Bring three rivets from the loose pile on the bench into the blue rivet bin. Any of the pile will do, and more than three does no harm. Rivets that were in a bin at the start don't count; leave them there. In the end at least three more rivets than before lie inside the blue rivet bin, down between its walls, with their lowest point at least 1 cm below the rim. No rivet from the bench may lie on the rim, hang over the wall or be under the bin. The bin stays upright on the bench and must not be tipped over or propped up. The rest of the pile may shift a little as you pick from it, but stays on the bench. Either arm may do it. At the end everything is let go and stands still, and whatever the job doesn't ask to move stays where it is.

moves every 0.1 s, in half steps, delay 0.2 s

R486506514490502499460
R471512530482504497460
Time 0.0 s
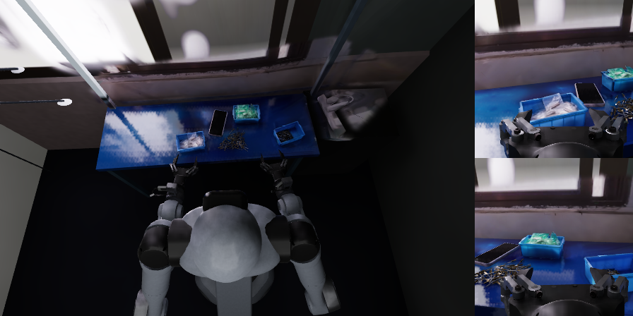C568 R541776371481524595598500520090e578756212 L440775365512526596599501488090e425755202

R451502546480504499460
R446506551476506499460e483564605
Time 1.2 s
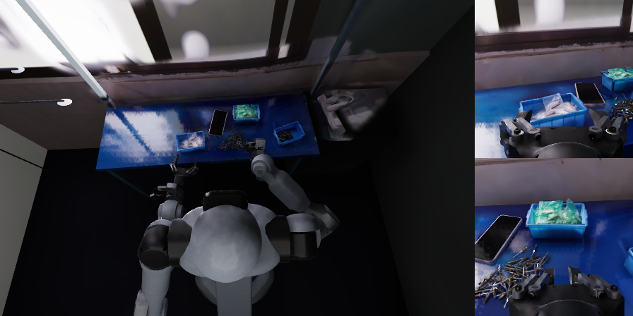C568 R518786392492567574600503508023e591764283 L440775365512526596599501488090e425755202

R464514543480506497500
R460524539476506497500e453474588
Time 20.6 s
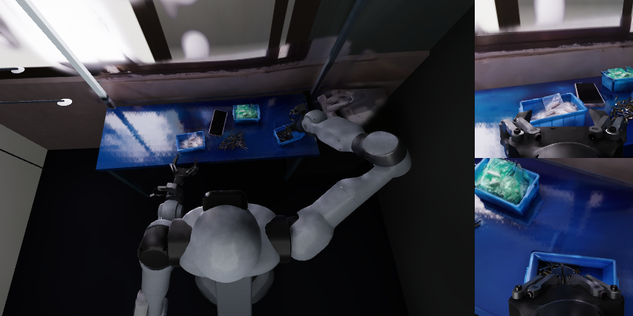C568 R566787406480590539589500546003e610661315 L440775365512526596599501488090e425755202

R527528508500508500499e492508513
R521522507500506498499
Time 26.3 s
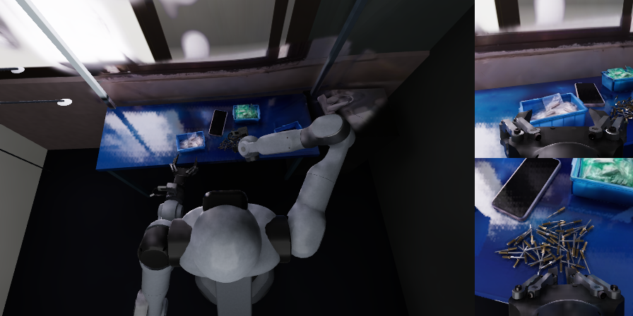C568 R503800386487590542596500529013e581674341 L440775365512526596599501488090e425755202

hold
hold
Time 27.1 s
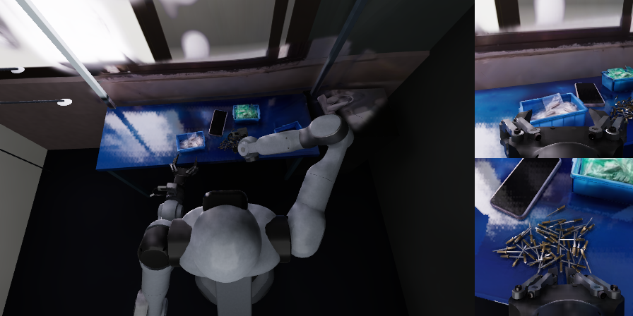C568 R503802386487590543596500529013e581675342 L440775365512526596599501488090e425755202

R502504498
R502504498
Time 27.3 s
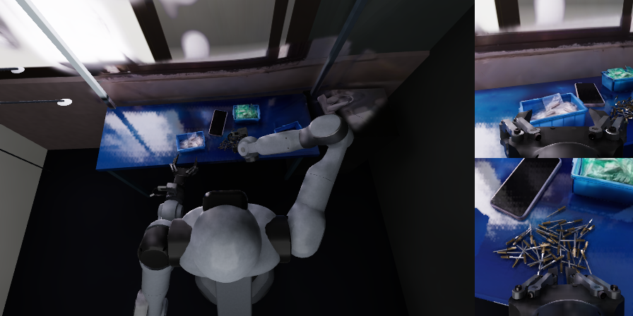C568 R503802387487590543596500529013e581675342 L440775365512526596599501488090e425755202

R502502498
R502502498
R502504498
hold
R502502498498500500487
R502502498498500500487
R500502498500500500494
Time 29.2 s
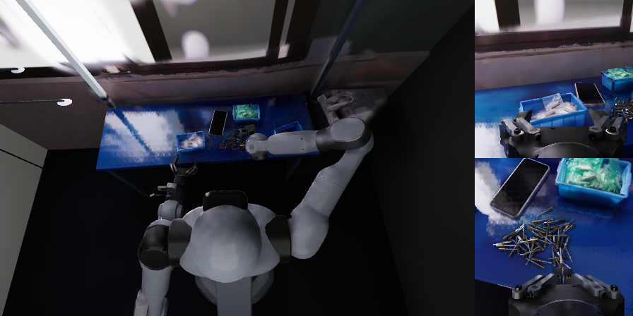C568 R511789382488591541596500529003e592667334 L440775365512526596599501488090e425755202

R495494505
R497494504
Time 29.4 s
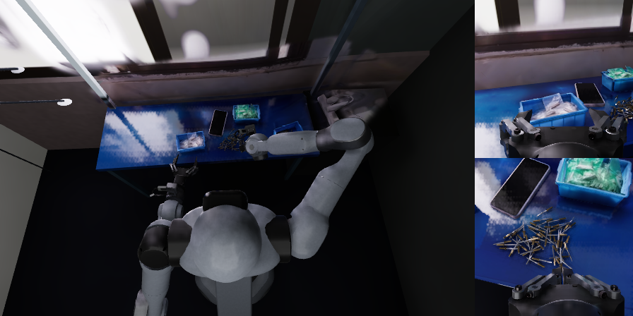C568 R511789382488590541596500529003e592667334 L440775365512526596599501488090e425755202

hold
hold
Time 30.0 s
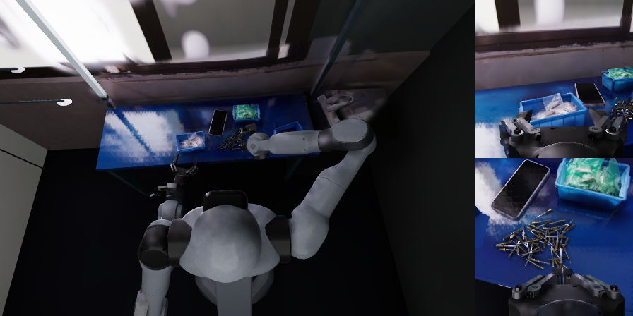C568 R514787383487591541595500530003e595666332 L440775365512526596599501488090e425755202

R573494524e552512459
R574498523498502498499e550518461
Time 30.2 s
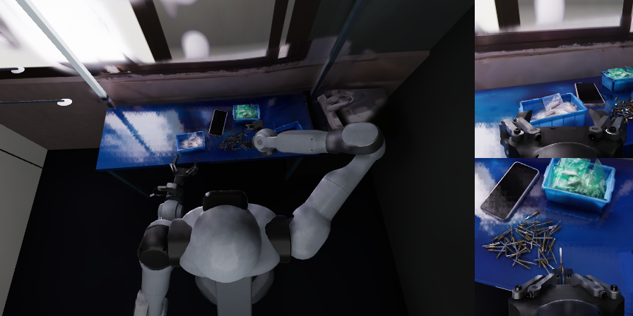C568 R520785385487591540595500530003e600665327 L440775365512526596599501488090e425755202

R542498516
R538498517
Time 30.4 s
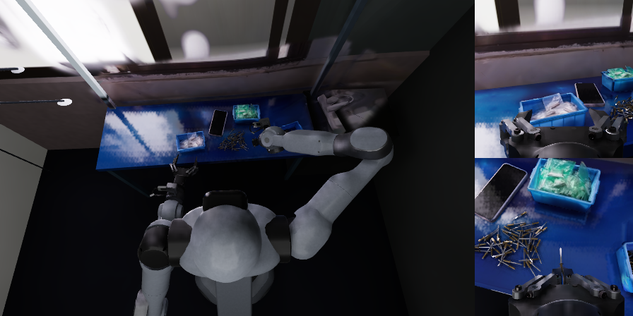C568 R528784387488591540595499530003e605666323 L440775365512526596599501488090e425755202

R554498518
R575498525498502500499
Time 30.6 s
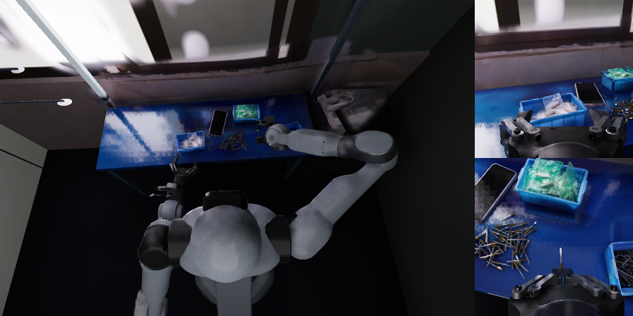C568 R532784389488591540595499530003e608667321 L440775365512526596599501488090e425755202

R546498517
R546498519
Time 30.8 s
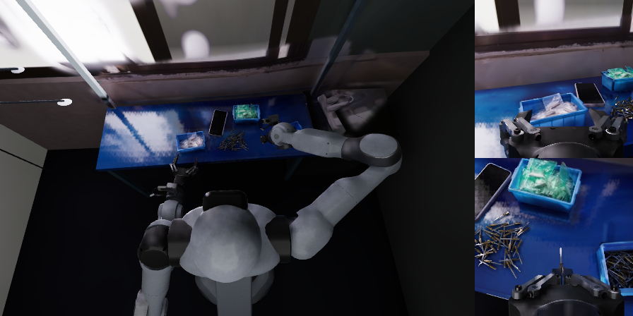C568 R536784390488591540595500530003e610667319 L440775365512526596599501488090e425755202

R558498518
R577498525e516490474
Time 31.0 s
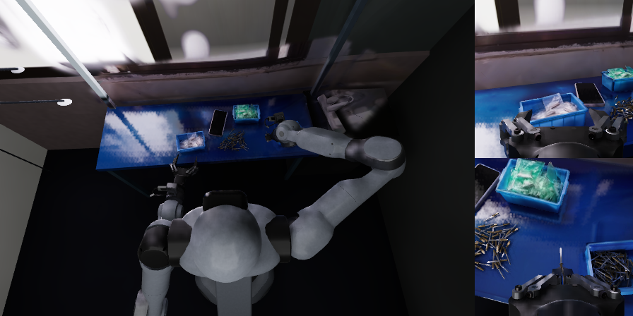C568 R542783392488591539595500530003e613668315 L440775365512526596599501488090e425755202

R546498517e499480490
R548498517498502498499
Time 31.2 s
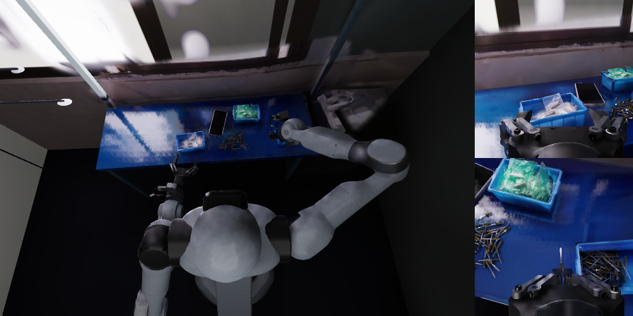C568 R549783394488591539595500530003e615668313 L440775365512526596599501488090e425755202

R558498520
R575496529
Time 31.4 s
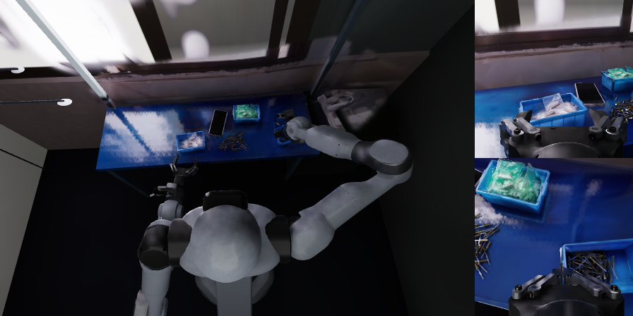C568 R553783396488592538595500530003e615666311 L440775365512526596599501488090e425755202

R548498517
R544510514498502500499e489482505
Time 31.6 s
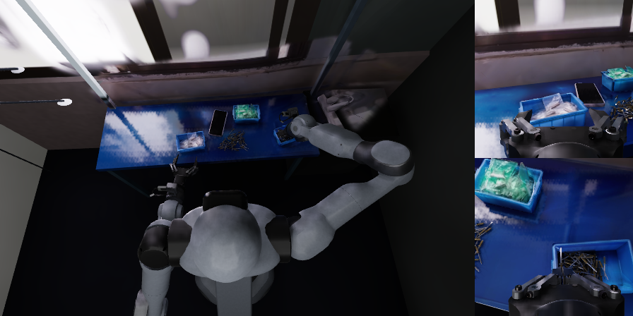C568 R557783397488592538595500531003e616666311 L440775365512526596599501488090e425755202

R554520516e486480510
R572520522
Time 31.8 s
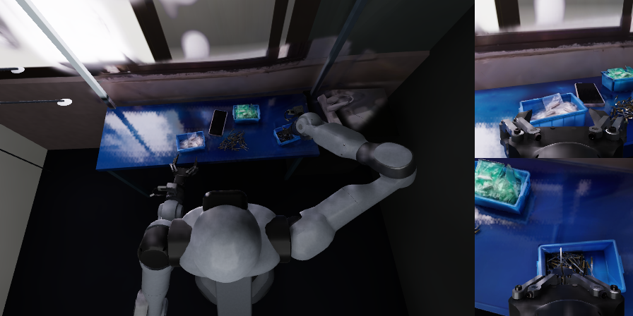C568 R564783399488592538595500530003e617666309 L440775365512526596599501488090e425755202

R548514515
R525522508
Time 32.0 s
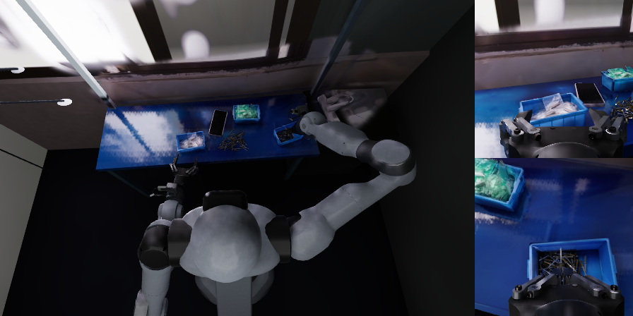C568 R569785401488592537595500530003e616664310 L440775365512526596599501488090e425755202

R518534503498500500499e478490525
R518536501e474486529
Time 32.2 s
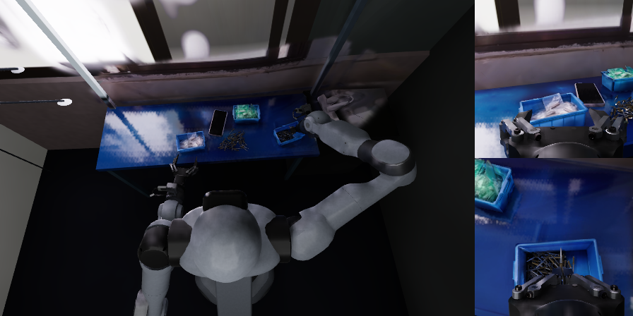C568 R573786403489592538595500530003e616664310 L440775365512526596599501488090e425755202

R518526503
R514520504
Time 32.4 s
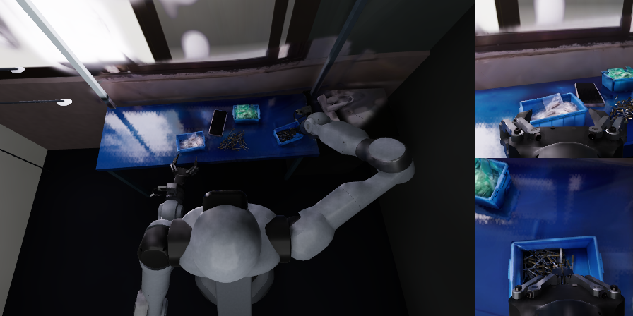C568 R574790403488592537595500530003e614664312 L440775365512526596599501488090e425755202

R510520499
R508518499e484494516
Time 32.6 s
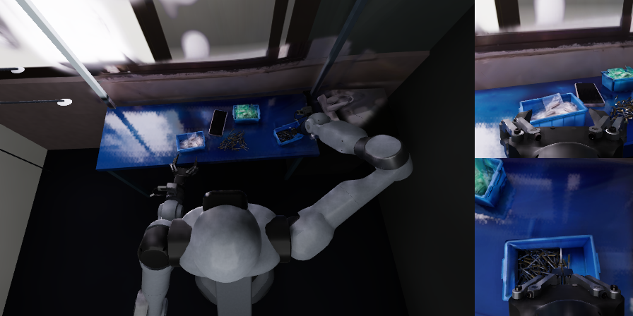C568 R576792404488592537595500530003e613663314 L440775365512526596599501488090e425755202

R508516501e479490519
R510514501
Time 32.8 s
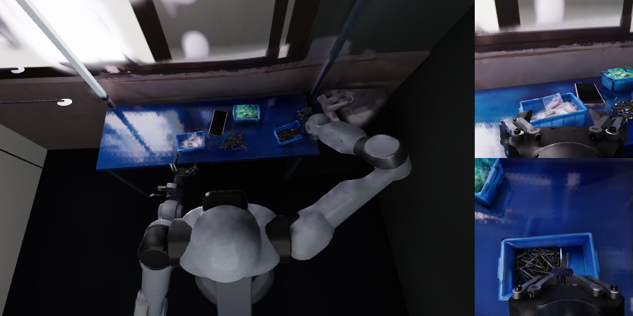C568 R577794404488592537595500530003e612664315 L440775365512526596599501488090e425755202

R510510503
R504508501
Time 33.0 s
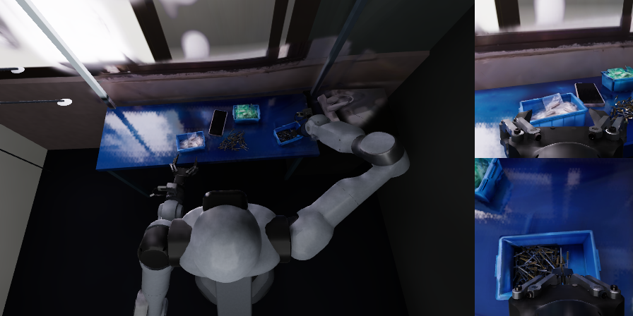C568 R577795404488592537595500530003e610663316 L440775365512526596599501488090e425755202

R502506498
hold
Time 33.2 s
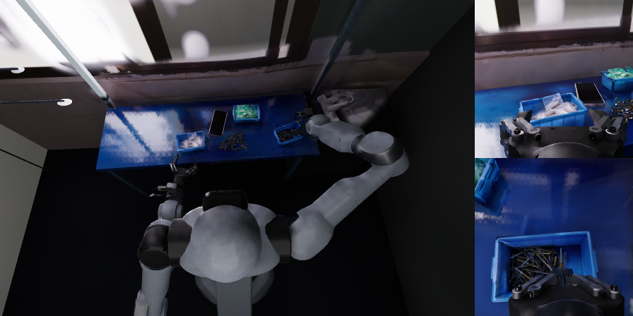C568 R578796404489592537595500530003e610663317 L440775365512526596599501488090e425755202

hold
hold
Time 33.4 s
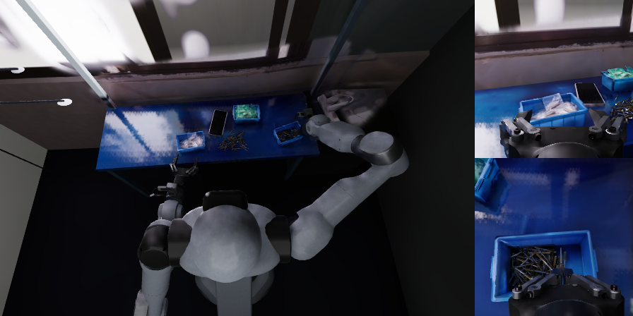C568 R578796404489592537595500530003e610663317 L440775365512526596599501488090e425755202

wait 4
R500500500498500500520
R500500500498500500520
R500500500500500500515
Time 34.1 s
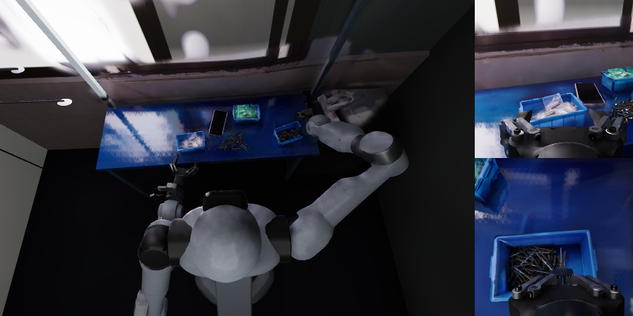C568 R578796404489592537595500530004e610663317 L440775365512526596599501488090e425755202

R500500498500500500505
hold
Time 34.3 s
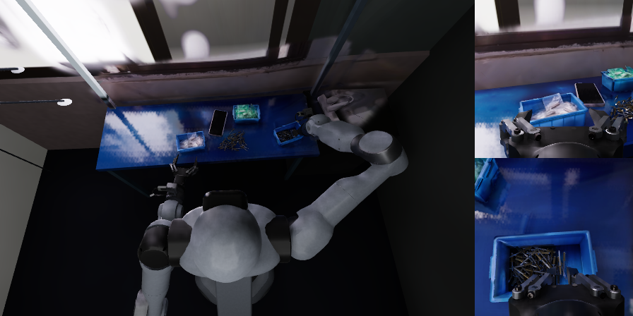C568 R578796404489592536595500530019e610663317 L440775365512526596599501488090e425755202

hold
hold
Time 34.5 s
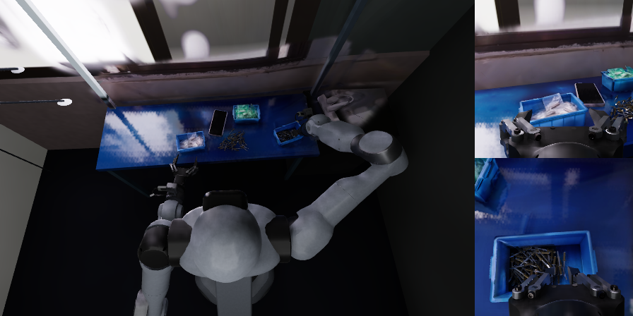C568 R578796404489592536595500530021e610663317 L440775365512526596599501488090e425755202

R501470494
R504438488
R507414479
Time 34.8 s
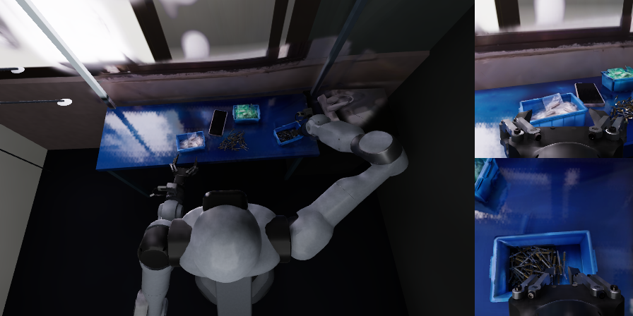C568 R578796404489593536595500530021e610662316 L440775365512526596599501488090e425755202

R511412463
R510432459e510450443
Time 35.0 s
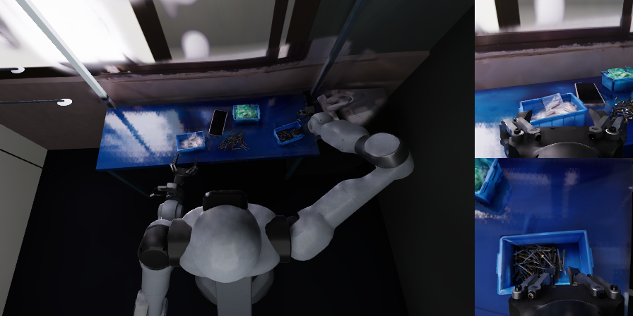C568 R579789402489593536595500530021e612659312 L440775365512526596599501488090e425755202

R507450465e495450461
R505474480
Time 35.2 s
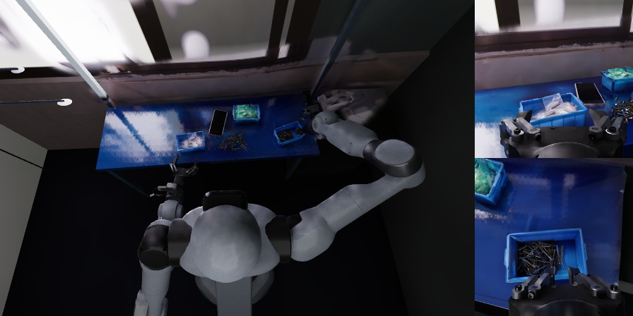C568 R580781398489593536596500529021e615655305 L440775365512526596599501488090e425755202

R501490496
hold
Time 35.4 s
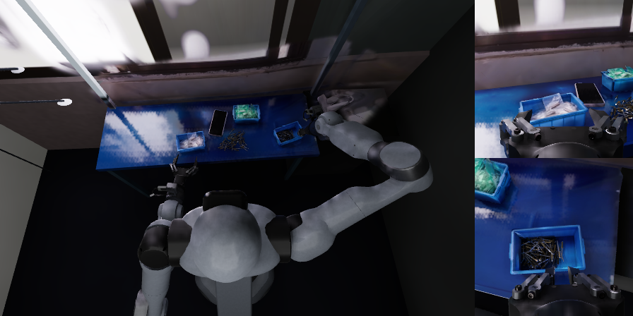C568 R581776395489593536595500530021e614651302 L440775365512526596599501488090e425755202

hold
hold
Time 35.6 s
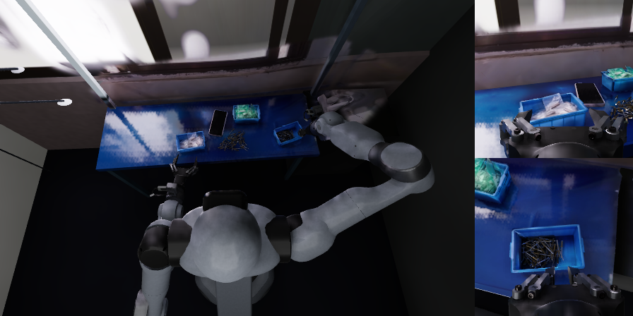C568 R581776394489593536596500530021e614650301 L440775365512526596599501488090e425755202

hold
hold
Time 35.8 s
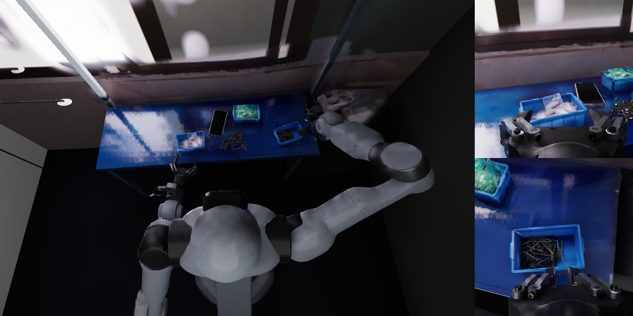C568 R581776394489593536595500530021e614650301 L440775365512526596599501488090e425755202

hold
hold
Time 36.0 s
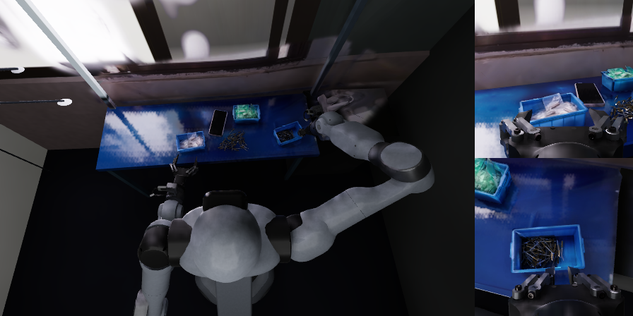C568 R581776394489593536595500530021e614650301 L440775365512526596599501488090e425755202

hold
hold
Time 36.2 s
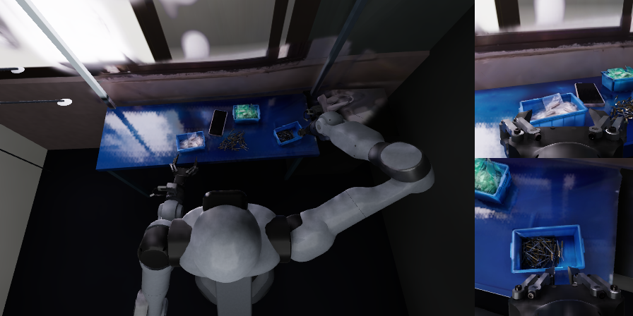C568 R581776394489593536595500530021e614650301 L440775365512526596599501488090e425755202

hold
hold
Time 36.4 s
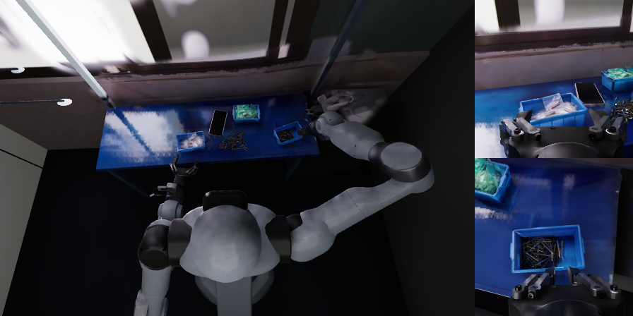C568 R581776394489593536595500530021e614650301 L440775365512526596599501488090e425755202

hold
hold
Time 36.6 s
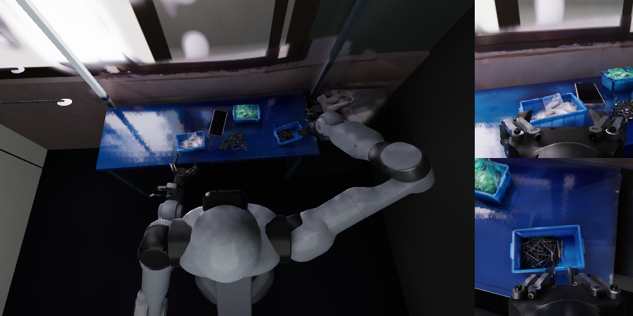C568 R581776394489593536595500530021e614650301 L440775365512526596599501488090e425755202

done
